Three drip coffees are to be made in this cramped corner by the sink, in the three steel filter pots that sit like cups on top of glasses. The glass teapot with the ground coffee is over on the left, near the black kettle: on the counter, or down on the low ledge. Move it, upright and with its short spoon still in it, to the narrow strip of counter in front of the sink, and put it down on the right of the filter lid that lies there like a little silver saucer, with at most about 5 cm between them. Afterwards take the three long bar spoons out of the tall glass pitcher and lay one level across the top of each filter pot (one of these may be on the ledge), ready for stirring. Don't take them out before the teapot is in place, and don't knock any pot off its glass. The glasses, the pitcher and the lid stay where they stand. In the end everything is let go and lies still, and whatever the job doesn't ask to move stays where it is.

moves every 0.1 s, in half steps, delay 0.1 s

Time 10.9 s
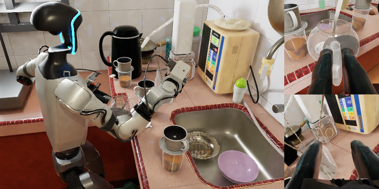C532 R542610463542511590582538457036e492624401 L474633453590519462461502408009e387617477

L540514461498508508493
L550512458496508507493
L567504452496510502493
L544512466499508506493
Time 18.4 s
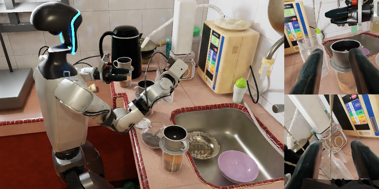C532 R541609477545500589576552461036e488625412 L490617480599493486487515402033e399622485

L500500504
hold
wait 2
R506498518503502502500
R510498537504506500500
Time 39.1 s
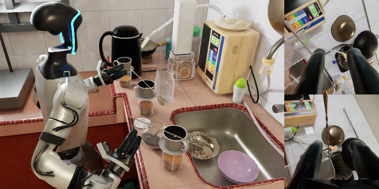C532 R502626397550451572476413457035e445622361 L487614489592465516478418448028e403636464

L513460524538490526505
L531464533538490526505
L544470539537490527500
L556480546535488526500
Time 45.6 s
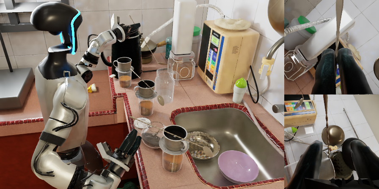C532 R502626397550451572476413457035e445622361 L500580529577490563535424445003e439621491

L485502502489500491498
L485502502491500492498
L490502501496500495498
L498504496
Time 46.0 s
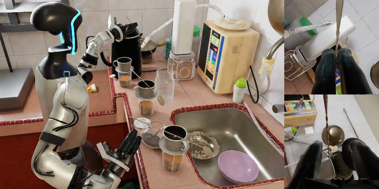C532 R502626397550451572476413457035e445622361 L497580531575489565532420450003e439623490

L502502497
L503502495
L503502495
L503502495
L503502495
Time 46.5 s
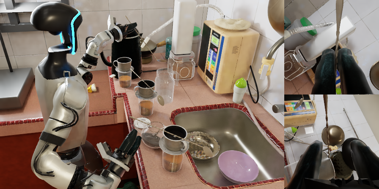C532 R502626397550451572476413457035e445622361 L497580531575489565531419450003e438623490

L502502497
L502502497
hold
hold
hold
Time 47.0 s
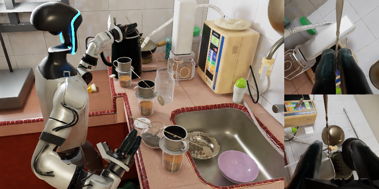C532 R502626397550451572476413457035e445622361 L497580530576489565531419450003e438624489

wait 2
L477516511491496492498
L452530520482490484498
L450524521483490482498
L444520522484488481498
L439528523482488480498
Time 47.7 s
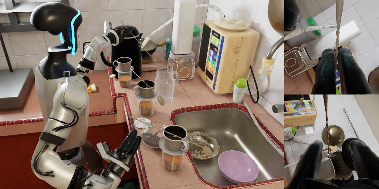C532 R502626397550451572476413457035e445622361 L491586533572490569527413459003e435628486

L442530521481490481498
L442530521482488480498
L443536524481488481498
L447540521482488484498
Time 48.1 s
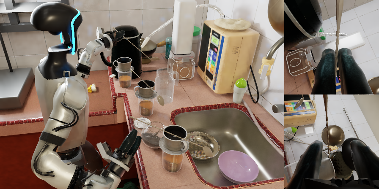C532 R502626397550451572476413457035e445622361 L481593536566492575520406472003e431632482

L450540523483488482498
L452548525481488481498
L458546523482488484498
L459552524481488486498
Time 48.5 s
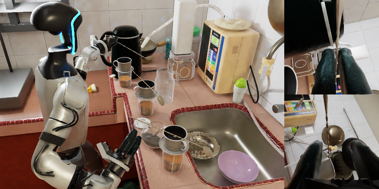C532 R502626397550451572476413457035e445622361 L473601540560494580511402484003e428636476

L464556525480490487498
L464560525480490487498
L478538517488494493498
L488534509493496496498
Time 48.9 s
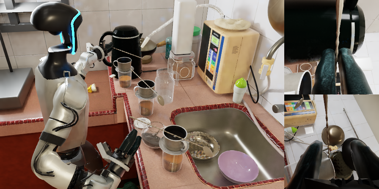C532 R502626397550451572476413457035e445622361 L466610544554499584504400497003e426638472

L494534506497498498498
L493538503495498497498
L495532504
L496526502
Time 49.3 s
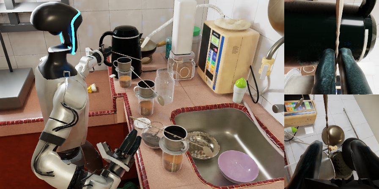C532 R502626397550451572476413457035e445622361 L465616546552501585501400500003e426639469

L499522502e509502489
L498520499497500501498e512502488
L497520501
L496516502
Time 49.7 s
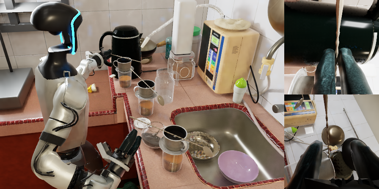C532 R502626397550451572476413457035e445622361 L464620546552501585499400502003e426639467

L499516502499500502498
L500512500
L501508498
L501504498
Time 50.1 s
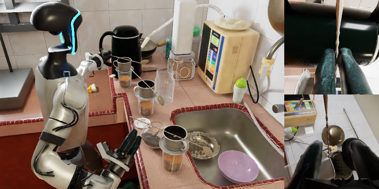C532 R502626397550451572476413457035e445622361 L464621546551502586498400503003e426640467

hold
hold
hold
hold
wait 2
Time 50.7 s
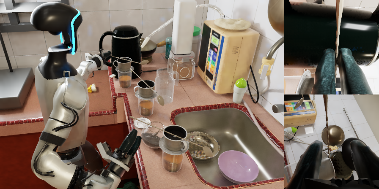C532 R502626397550451572476413457035e445622361 L463622546551502586499400503003e426640467

hold
hold
L503504499
L503510499
L503510499500500500520
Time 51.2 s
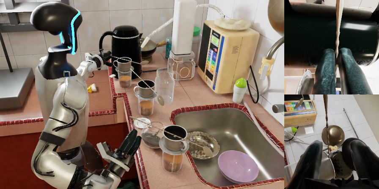C532 R502626397550451572476413457035e445622361 L463622546551502586499400502003e426640467

L503506499500500500520
L502502501500500500515
hold
hold
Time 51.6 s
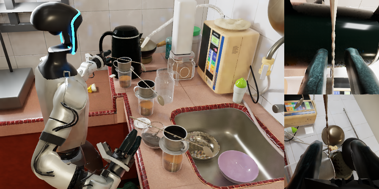C532 R502626397550451572476413457035e445622361 L464623546551501586500400502021e426640466

hold
hold
L492500486
L482500472
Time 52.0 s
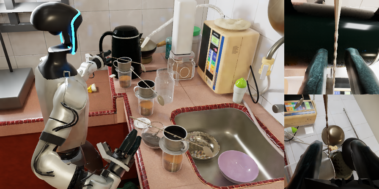C532 R502626397550451572476413457035e445622361 L463623546551502586500400502021e426640466

L470496458500504500510
L466490456501506498510
L471488459502508497506
L472488469500508496510
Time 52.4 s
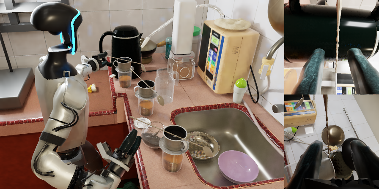C532 R502626397550451572476413457035e445622361 L459624540552503585502400502030e422641461

L475490475500508496509e488500481
L478492482499506497506e492500486
L479494485501504498500
L482494487501504498500
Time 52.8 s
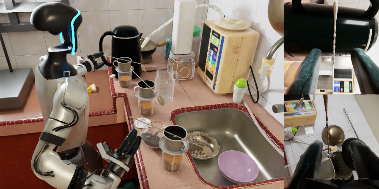C532 R502626397550451572476413457035e445622361 L455623536556502583501400502039e419641457

L482496487501504498500
L484496488499504497500
L484494488501504498500
L486494492
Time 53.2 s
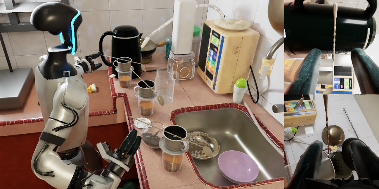C532 R502626397550451572476413457035e445622361 L452623534557502582501400502040e416641456

L491496495
L494496499
L494496499
L494496499
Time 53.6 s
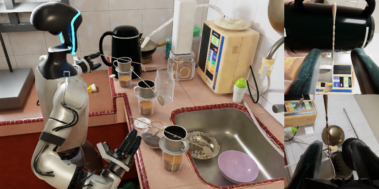C532 R502626397550451572476413457035e445622361 L452623533558502581501400502040e415641455

L494496499
L496498500
hold
hold
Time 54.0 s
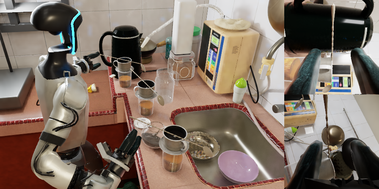C532 R502626397550451572476413457035e445622361 L451622533558502581500400502040e415641455

hold
hold
hold
hold
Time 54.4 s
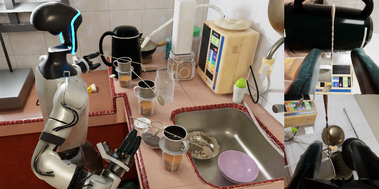C532 R502626397550451572476413457035e445622361 L451622533558501581500400502040e415641455

hold
hold
hold
hold
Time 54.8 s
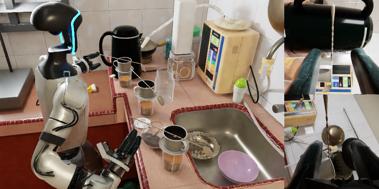C532 R502626397550451572476413457035e445622361 L451622533558501581500400501040e415641455

hold
hold
hold
hold
